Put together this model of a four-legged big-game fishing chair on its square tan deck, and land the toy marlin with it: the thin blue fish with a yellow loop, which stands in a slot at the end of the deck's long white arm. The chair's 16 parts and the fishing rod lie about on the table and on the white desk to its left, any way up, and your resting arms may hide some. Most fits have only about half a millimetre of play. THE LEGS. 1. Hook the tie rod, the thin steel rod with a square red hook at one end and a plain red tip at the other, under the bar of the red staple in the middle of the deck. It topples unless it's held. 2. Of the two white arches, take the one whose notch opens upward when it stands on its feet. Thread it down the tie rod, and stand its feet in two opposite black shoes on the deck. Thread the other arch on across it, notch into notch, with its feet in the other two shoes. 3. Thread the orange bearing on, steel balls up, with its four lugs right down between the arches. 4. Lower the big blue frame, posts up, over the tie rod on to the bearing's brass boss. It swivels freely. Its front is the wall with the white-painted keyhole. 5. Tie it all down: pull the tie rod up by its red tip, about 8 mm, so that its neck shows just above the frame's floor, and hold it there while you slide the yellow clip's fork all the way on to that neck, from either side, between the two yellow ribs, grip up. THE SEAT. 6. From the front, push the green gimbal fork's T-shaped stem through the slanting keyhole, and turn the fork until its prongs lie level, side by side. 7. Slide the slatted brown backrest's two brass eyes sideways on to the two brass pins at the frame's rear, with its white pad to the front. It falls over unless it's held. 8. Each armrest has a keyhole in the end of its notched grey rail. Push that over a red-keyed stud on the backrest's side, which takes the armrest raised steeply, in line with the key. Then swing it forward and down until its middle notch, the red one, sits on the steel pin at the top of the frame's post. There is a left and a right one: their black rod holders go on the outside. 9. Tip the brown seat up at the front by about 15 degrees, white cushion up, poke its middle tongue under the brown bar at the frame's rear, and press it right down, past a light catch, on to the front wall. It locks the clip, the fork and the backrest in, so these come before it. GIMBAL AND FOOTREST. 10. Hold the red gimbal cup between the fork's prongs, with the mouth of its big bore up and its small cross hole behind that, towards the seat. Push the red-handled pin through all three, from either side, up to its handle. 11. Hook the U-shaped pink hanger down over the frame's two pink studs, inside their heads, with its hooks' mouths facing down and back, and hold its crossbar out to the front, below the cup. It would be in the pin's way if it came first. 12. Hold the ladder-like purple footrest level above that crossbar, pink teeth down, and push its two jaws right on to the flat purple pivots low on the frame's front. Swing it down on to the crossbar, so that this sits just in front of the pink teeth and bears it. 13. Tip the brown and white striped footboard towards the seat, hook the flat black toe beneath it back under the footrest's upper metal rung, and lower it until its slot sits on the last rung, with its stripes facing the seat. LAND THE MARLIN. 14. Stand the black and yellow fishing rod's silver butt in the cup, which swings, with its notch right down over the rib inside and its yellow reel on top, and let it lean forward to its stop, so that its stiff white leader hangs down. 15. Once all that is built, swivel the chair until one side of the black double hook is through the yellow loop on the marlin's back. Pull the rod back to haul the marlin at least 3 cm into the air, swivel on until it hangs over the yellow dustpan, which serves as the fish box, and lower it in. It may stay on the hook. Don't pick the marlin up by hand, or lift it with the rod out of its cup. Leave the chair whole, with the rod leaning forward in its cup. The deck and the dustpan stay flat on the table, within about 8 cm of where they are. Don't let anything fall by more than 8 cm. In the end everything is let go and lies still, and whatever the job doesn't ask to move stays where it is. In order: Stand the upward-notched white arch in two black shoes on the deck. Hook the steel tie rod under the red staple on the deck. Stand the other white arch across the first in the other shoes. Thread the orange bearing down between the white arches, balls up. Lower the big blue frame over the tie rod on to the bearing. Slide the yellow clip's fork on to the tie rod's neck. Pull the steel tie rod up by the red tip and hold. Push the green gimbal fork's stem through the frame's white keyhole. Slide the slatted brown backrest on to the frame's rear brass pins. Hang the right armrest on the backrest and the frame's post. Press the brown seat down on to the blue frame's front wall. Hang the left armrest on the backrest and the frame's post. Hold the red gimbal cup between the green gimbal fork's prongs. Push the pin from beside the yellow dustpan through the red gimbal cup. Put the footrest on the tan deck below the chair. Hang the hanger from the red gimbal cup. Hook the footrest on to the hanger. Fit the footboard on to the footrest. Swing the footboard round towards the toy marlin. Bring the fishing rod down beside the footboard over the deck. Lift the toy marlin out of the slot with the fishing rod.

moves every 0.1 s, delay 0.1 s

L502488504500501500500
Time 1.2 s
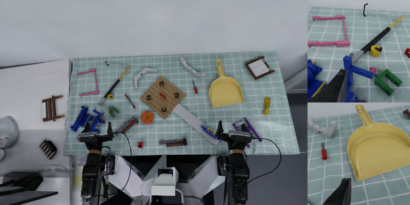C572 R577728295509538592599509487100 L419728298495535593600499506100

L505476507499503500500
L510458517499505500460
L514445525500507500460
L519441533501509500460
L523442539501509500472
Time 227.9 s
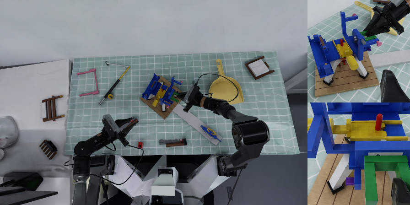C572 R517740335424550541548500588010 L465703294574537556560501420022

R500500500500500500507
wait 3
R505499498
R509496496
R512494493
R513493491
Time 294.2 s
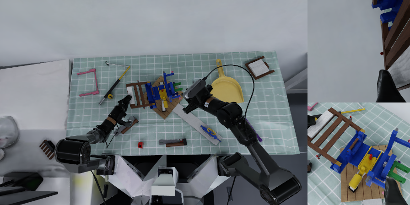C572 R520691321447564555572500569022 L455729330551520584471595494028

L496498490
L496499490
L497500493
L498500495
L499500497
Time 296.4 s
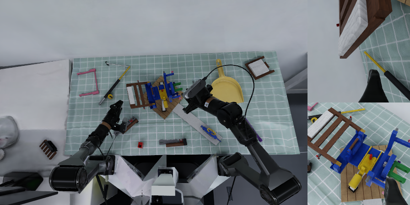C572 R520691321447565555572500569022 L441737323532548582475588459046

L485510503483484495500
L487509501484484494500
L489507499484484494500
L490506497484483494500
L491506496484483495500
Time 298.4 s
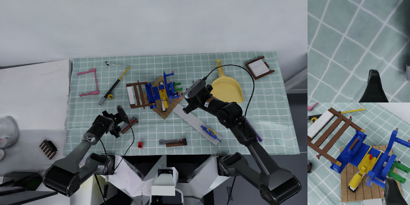C572 R520691321447565555572500569022 L433748298493599514553516416046

L507504476484489502500
L506504481487491502500
L505506488491494502500
L505507493494497501500
L504507495495498501500
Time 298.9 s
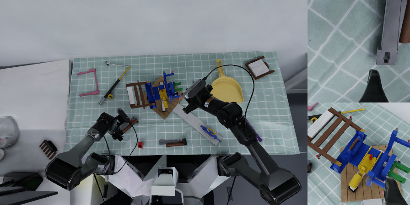C572 R520691321447565555572500569022 L434750290488599497563505422046

L504508495496499500500
L503509495496499500500
L503510495496499500500
L503509495497499500500
L503506497
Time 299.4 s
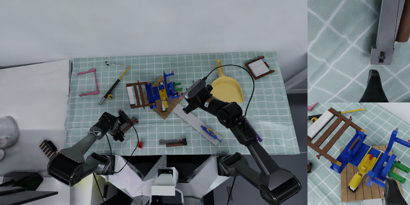C572 R520691321447565555572500569022 L434753288488599492564502424046

L503504499
L503503499
L503503499
L503502499
L502502500
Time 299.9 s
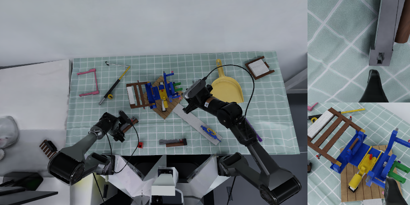C572 R520691321447565555572500569022 L434754288488599491565501424046

hold
hold
hold
hold
L496507504
L493513507501501501500
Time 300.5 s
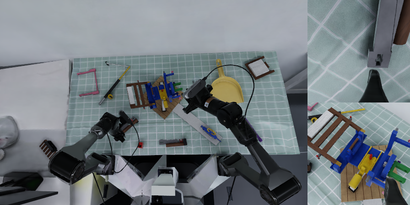C572 R520691321447565555572500569022 L435754288488599491565501424046

L491515509
L491514506
L492513504
L494512502
L494510501
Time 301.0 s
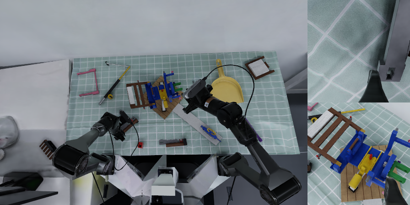C572 R520691321447565555572500569022 L433760290488599491565501424046

L494509501
L494509501
L494509501
L495507500
L496504500500501500460
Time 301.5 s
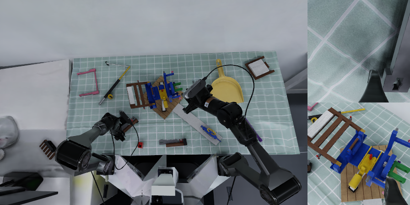C572 R520691321447565555572500569022 L433764290488599491565501424046

L496502500500501500460
L496501500500501501468
L496500500500501501475
L496500500500500501475
L497500500499500501475
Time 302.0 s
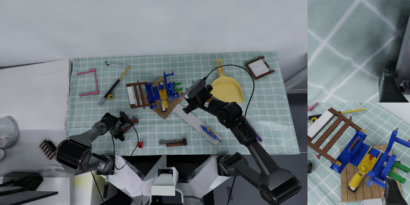C572 R520691321447565555572500569022 L432764290488599492564501423025

L497500500
L497500500
L498500500
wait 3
R501499500498502502500 L499489501501500500490
R502499500496504505500 L500477502501499501490
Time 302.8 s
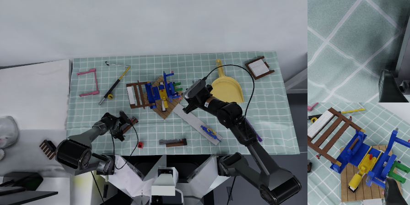C572 R520691321447565555572500569022 L432764290488599492564501423025

R503498500495506506500 L503464501503499499490
R503497500494507507500 L508455502506499496490
R503497499494507507500 L511454502507499494490
R503496500492508508500 L515454497510500491490
R504495500491509510500 L518454492512501488490
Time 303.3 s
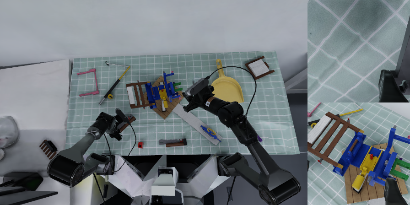C572 R522691321447565555577509563022 L431751290488599497565505424025

R504494500492508509500 L518460491512501487490
R504493501491510511519 L520463493514501486490
R504491501490512513519 L521465496517500485490
R505491501488514515510 L522465504519498484490
R505490501487515516500 L521467509520496484490
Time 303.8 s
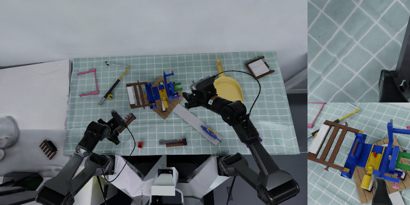C572 R524691321446565553582527550040 L435737288502599515566510425025

R505490501486515516500 L520469517520493485490
R504490501486515517500 L520468526522492484490
R504491502486514517500 L520467534522490484490
R504492502486514516500 L520465539522490484490
R502493501491509511500 L516471529517493488490
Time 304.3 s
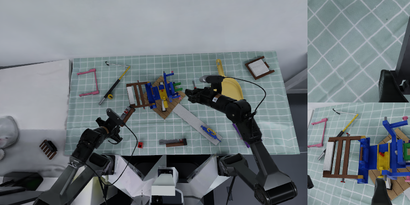C572 R526689322444564553582552524040 L440729295514591539575516436025

R501494501491509510500 L517470530516494488490
R502494502491509511500 L519469533517493488490
R502495502491509510500 L518469531516494488490
R501495502491509510500 L520469533515494487490
R501495502490509511500 L523468535515495486490
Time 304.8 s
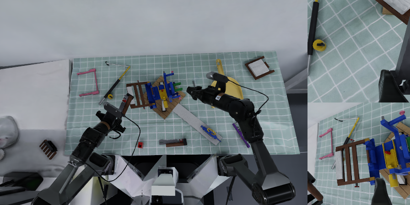C572 R527689322442563552575566504040 L444721308518580558584518449025

R501494503491508510500 L523469534515495486490
R501494503491508511500 L526467535515497485490
R501495503491508511500 L529466535515498485490
R502495502490509511500 L530465536515498484490
R502495502490509511500 L533465535515499483490
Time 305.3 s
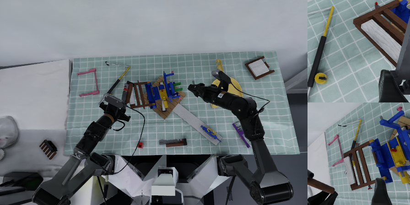C572 R528688323440561551566574487040 L451715320523569569589513457025

R501495502490509511500 L536465533514501483490
R501495503490508511500 L539464532514503482490
R500495502493505507500 L530469522511503486490
R500495502493505507500 L532471520510504486490
R501495502492506508500 L536471520510506485490
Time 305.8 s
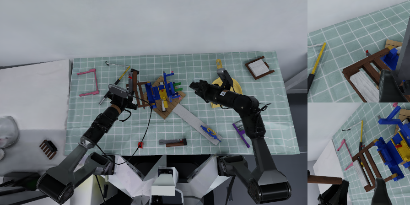C572 R529688324438561550553579470040 L461708333533555577591504458025

R501495503491508510500 L543468523511507483490
R500495502494506508500 L534471517509506486490
R500495502493506508500 L536471515508507486490
R501496503492507509500 L539472515508509485490
R501496503490508510500 L545471517508511483490
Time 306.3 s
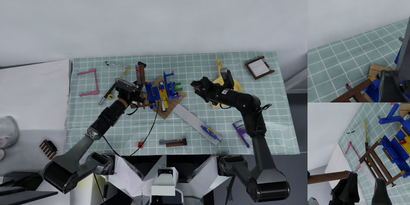C572 R530687325437559550542580458040 L472705340543545578588496453025

R501495504490508511500 L550471515508514483490
R501495504489508512500 L552472511507516484490
R501495503490507512500 L548474509506514485490
R501495503490508512500 L547476507506515485490
R502495504489508512500 L549478506506516485490
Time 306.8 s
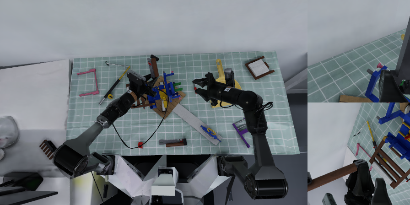C572 R531687327434556550523578442040 L491702347563532571577486438025

R501496504490507511500 L544478503506515486490
R502496504489508512500 L545479501506516487490
R501495505488509513500 L548480500506518488490
R501495504490507511500 L541480498506516489490
R501495505489507512500 L543482495507518490490
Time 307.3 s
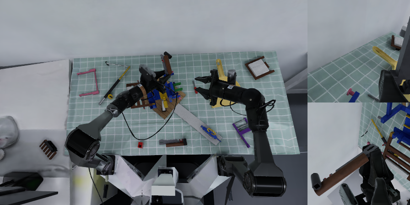C572 R533687329432554550503570429040 L507703350579522557561480423025

R502495506488508514500 L546482495509520490490
R501495504490507511500 L536481494507516491490
R501495505489507512500 L535482493509516492490
R502495505488507513500 L534482494511517493490
R501495504491506511500 L529481494511514493490
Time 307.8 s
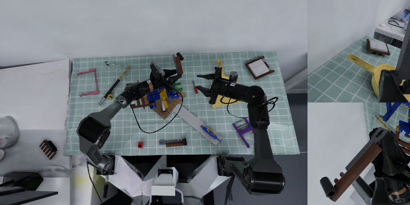C572 R534686332430550550484558420040 L520705351590514540542483411025

R501495505490507512500 L525482494512513494490
R502495506488508514500 L523481495514512495490
R503497509485509516500 L522479496515511495490
R502498510484509517500 L519479497514509495490
R501498510485509517500 L513478496510506495490
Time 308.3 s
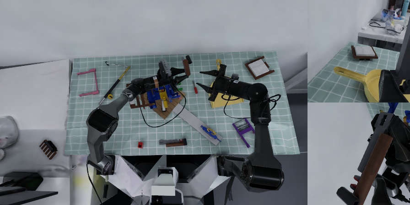C572 R536686334428546551467543416040 L527706351595509529529494405025

R500497509487508515500 L509478495507504495490
R499497506491505511500 L506478494505503495490
R497499505493503508500 L505478495504502495490
R496500505495502506500 L505478495503502495490
R494501506495502506500 L505478496503501495490
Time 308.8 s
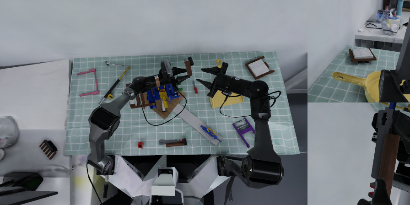C572 R536686338426542552454524415040 L529706351596507526526499403025

R493501506495503506500 L504481496502501496490
R494500504497502504500 L503485496502501497490
R496499502498501503500 L502488497
R497499501 L501492498
R497499500 L501496499
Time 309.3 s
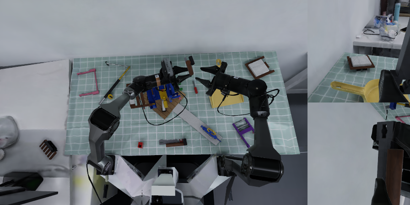C572 R536687339425541552451519415040 L530701350597503524524500403025

R497499500
R497499500
R497499500
R498499500
hold
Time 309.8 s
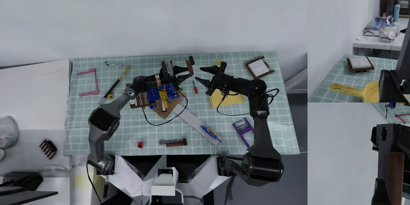C572 R535687339425541552451518415040 L530701350597503524524500403025

hold
hold
R493503504500501499500
R488505508499502499500
R488506509
R491506509
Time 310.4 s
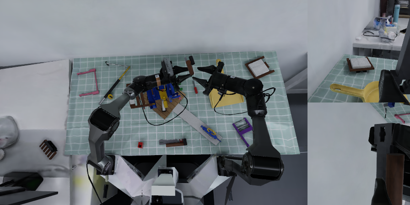C572 R532688340425541552451517415040 L530701350597503524524500403025

R493505508
R494504507
R496501505
R496500505
R495500506
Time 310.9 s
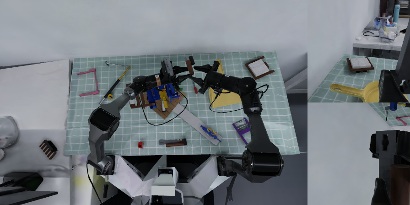C572 R529691343426542552450516415040 L530701350597503524524500403025

R495501506
R494502506
R497500504501500500460
R499499503501500500460
R500498502501500499474
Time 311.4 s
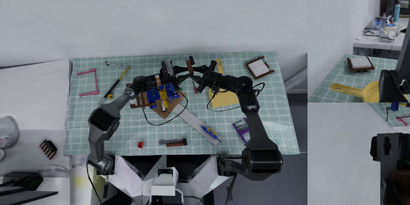C572 R527692345426542552449516415023 L530701350597503524524501403025

R500498501501500499482
R500498501501500500482
R500498501501500499482
R500498500
R500498500
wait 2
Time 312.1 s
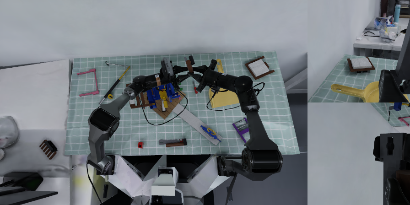C572 R527691345426542553449517415019 L530701350597502525525501403025

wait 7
L500501500500500500514
L500502500500500500514
L500502500499500500512
hold
hold
hold
L495501498
L490500496
L484500495
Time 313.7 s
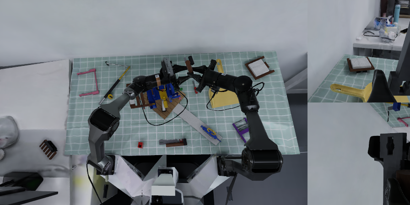C572 R527691345426543552450517415019 L529701349597503524524500403037

L479498495
L476498496
L475499496
L474498504502496501500
L472497513502492501500
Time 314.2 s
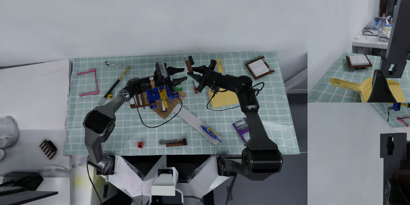C572 R527691345426543552450517415019 L522701347597503525525499403037

L468496524502487501500
L465496532501483501500
L468497531500483501500
R497500499502498499490 L467499531499482502500
R495501497503496497490 L464500531498481502500
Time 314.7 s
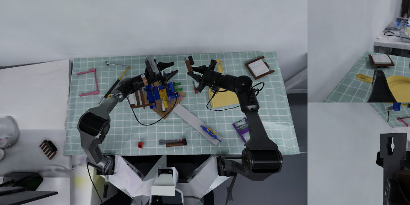C572 R527691345426543552450517415019 L511699357591503542542501409037

R494501497503495496490 L466501529498482502500
R492502495505493494490 L463502529498481502500
R491502494507491491490 L461502528498481502500
R492503494507491491490 L463503525498482502500
R490504493507490490490 L460504524497482503500
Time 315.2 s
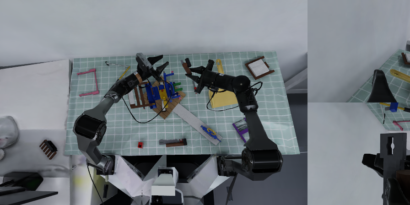C572 R524692343425545549458525413019 L498699368578506562562501422037

R489504491508488489490 L457505523496481503500
R489504491508488489490 L459505520495483503500
R489505491508488489490 L457507519494482502500
R489506491509487488490 L455509517494482503500
R490506491508488489490 L458509515494483503500
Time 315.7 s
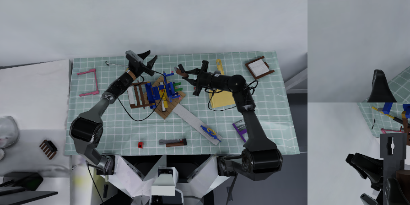C572 R520693340425550544474539412019 L484701375562513577578499438037

R490507491508487489490 L456510513493483503500
R490508491509486488490 L454511511492483503500
R491507492508487489490 L457511508493485502500
R491509492508487489490 L455513505492484502500
R491510491508487488490 L454515503491484502500
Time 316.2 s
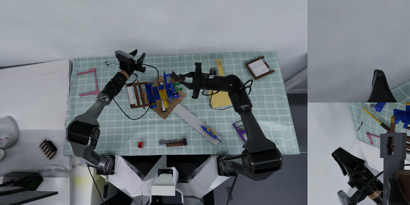C572 R516694337426556538495551414019 L469704380544522587589497455037

R492510492507488489490 L458514502491485502500
R493510492508487489490 L457516499489485502500
R493510492509486488490 L456518495488485501500
R493510493508487489490 L460517494489487501500
R494510493508487489490 L460519491488487500500
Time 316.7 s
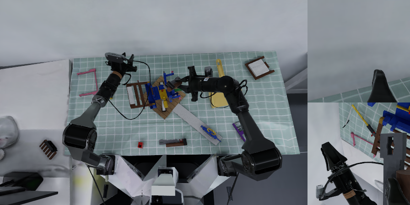C572 R513696332428562532516560421019 L453710379526535590596494474037

R494511493508486488490 L460521488486486500500
R495511494507487489490 L465519488488488500500
R495511494508486489490 L466521483486488499500
R494512493509485488490 L466523479485488498500
R495511494507487490490 L471520481487490498500
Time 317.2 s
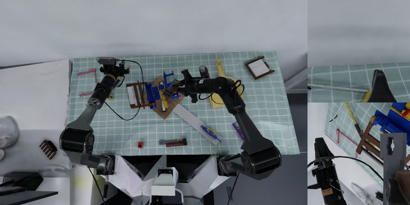C572 R511698329432568527537564433019 L441717374513550586599491491037

R496511494508487489490 L473521477485490496500
R496512494509485488490 L475522474484490495500
R497510496507488490490 L480518478487494495500
R498508498504492493490 L486513484491497496500
R498509497505490492490 L490515479489497494500
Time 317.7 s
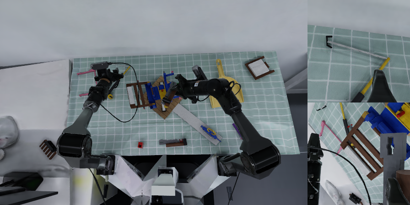C572 R509700327436573524553565445019 L433724367507564577599485504037

R496511494508486489490 L489519470484495492500
R497510495507488490490 L490517474486496494500
R498511495508487489490 L495517469485496492500
R498511495509485488490 L499517465484496489500
R498510497507487490490 L499513472487497491500
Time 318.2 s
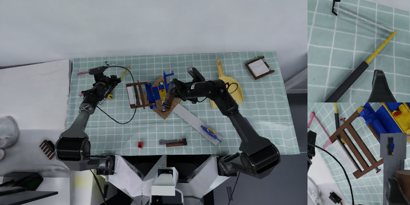C572 R508703324441578522568562461019 L431730356510576565597477512037

R498510497507487490490 L503511473488498489500
R499510497507488490490 L506508474489499489500
R499510497507487490490 L508508473490500489500
R500508499505491493490 L505506480492500492500
R500507499504492494490 L505504483494501493500
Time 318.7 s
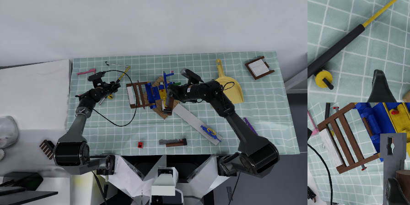C572 R507704322446582520578558476019 L433732348520581555593466517037

R499507500504493494490 L506502485495501493500
R499508499504492494490 L506502486495501493500
R500507500503493494490 L506502487496501494500
R500507500503494494490 L505502488496501495500
R500507500503494494490 L505502488496501495500
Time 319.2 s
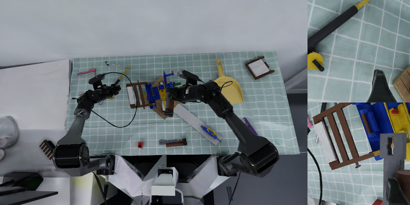C572 R507705321449584520583554485019 L436732343528582550589459518037

R500506500503494495490 L504501488496501495500
R500506501502494495490 L504501489496501495500
R500506502502496496490 L502502491497500497500
R500505502501497497490 L501502494
R500505502501498498490 L499502495
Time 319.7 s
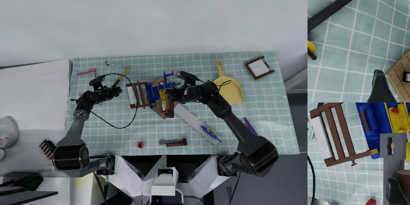C572 R506706320451585519585552491019 L438732341532582547587455519037

R500505502 L499502496
R500504502 L499502496
R500503502 L499502496
L499501496
L499501497
